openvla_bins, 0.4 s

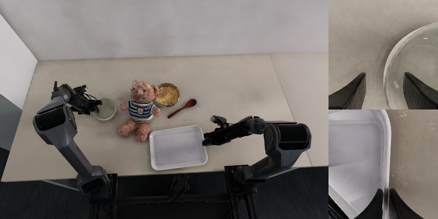R 193 155 933, -62 42 66, 78 22 59, 6. L -358 8 1007, 21 35 91, 97 -22 -13, 40. Camera 945, 1 -46 -89

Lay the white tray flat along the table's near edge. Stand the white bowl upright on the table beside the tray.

128 128 128 128 127 128 0 128 128 128 128 128 128 108
